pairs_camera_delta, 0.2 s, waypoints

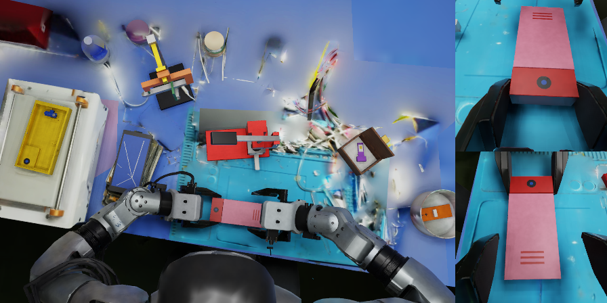R 56 124 815, -79 -2 62, 13 -98 14, 67. L -27 124 847, 88 17 45, -12 98 -13, 50. Camera 873, 1 -14 -99

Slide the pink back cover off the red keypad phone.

R: position x=+1 y=+4 z=+1 rotation rx=-0.4 ry=+0.1 rz=-0.4 grip=+1 | L: position x=+0 y=+0 z=+0 rotation rx=+0.0 ry=-0.1 rz=+0.0 grip=-16
